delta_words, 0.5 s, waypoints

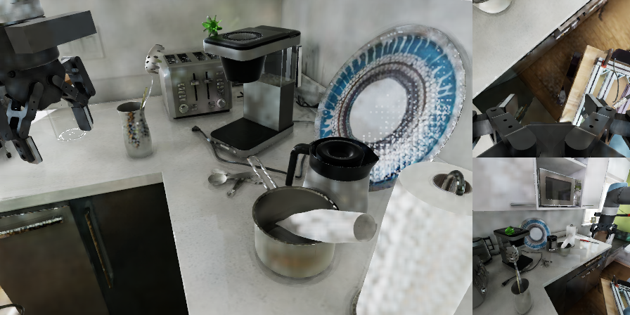R -246 209 396, 8 100 0, -37 3 -93, 85. Camera 534, -1 52 85, 100 3 0

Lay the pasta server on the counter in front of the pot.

R left 34 down 13 away 202 tipnear 1 ccw 16 tipright 22 close 13
